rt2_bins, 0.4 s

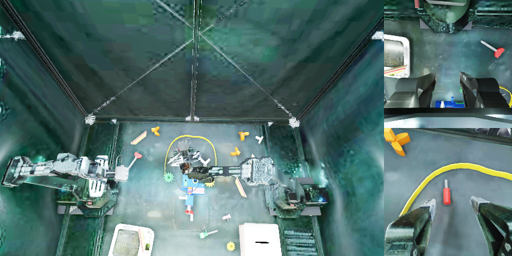R 221 51 64, 77 20 -61, 26 -97 1, 43. L 3 338 280, 1 -12 -99, 100 1 1, 33. Camera -226 20 1231, 44 -2 -90, 1 -100 2

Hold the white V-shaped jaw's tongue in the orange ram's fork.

0 135 132 116 128 128 130 75 128 128 129 127 128 128 87
